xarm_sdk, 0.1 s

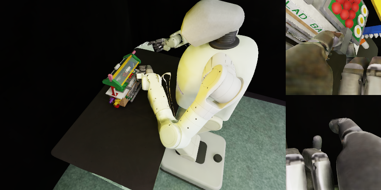R 488 -404 183, 84 54 -5, -32 58 75, 27, tips -32 -79 199, -28 -110 198, -15 -76 100, 4 -80 92, 22 -87 79. L 446 -22 171, 90 -14 -42, -10 -99 11, 12, tips -29 94 190, -30 113 190, -12 79 98, 5 80 91, 24 86 80. Camera 148 690 863, 22 -61 -76, -94 -34 0
right.set_servo_cartesian([488.2, -404.2, 183.1, 93.8, 41.4, 125.0])
right.set_gripper_position(237)
right.move_thumb(-31.6, -79.0, 198.9)
right.move_index(-27.7, -109.9, 198.3)
right.move_middle(-15.5, -75.8, 99.6)
right.move_ring(3.7, -80.2, 92.2)
right.move_little(22.1, -87.1, 79.2)
left.set_servo_cartesian([445.9, -22.3, 170.8, 164.8, -64.2, 7.9])
left.set_gripper_position(104)
left.move_thumb(-29.5, 93.9, 190.0)
left.move_index(-29.8, 113.2, 190.3)
left.move_middle(-12.2, 79.2, 97.7)
left.move_ring(5.3, 80.2, 91.3)
left.move_little(24.5, 85.7, 80.5)

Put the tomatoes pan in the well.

right.set_servo_cartesian([488.1, -404.1, 183.0, 93.8, 41.5, 125.0])
right.set_gripper_position(255)
right.move_thumb(-31.5, -79.3, 198.8)
right.move_index(-27.4, -109.1, 198.0)
right.move_little(22.0, -87.3, 79.1)
left.set_servo_cartesian([449.5, -23.1, 169.9, 164.7, -64.3, 7.8])
left.set_gripper_position(0)
left.move_thumb(-29.6, 93.6, 190.2)
left.move_index(-29.8, 113.1, 190.2)
left.move_middle(-12.3, 79.3, 97.6)
left.move_ring(5.3, 80.3, 91.1)
